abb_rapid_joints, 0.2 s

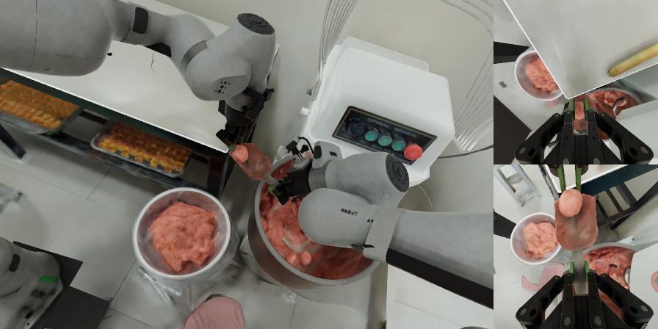R joints 73 -8 -25 -150 35 172 -49, 375 -86 783, 24 47 -85, 89 -45 0, 24. L joints -26 11 -18 -108 3 119 -107, 440 60 832, 0 0 -100, 88 -47 0, 22. Camera -14 7 1423, 56 0 -83, 24 -96 16
T_ROB_R: MoveAbsJ [72.5,-7.6,-24.7,-150.0,35.2,171.7,-48.6], vmax, fine, tool0;
T_ROB_R: g_MoveTo 23.8;
T_ROB_L: MoveAbsJ [-26.1,11.3,-18.2,-108.0,3.3,119.0,-106.7], vmax, fine, tool0;
T_ROB_L: g_MoveTo 22.0;

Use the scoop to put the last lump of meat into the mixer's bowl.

T_ROB_R: MoveAbsJ [72.5,-7.4,-24.8,-149.6,35.3,171.7,-48.7], vmax, fine, tool0;
T_ROB_R: g_MoveTo 0.0;
T_ROB_L: MoveAbsJ [-26.7,13.7,-18.2,-105.4,4.0,118.5,-107.7], vmax, fine, tool0;
T_ROB_L: g_MoveTo 21.6;
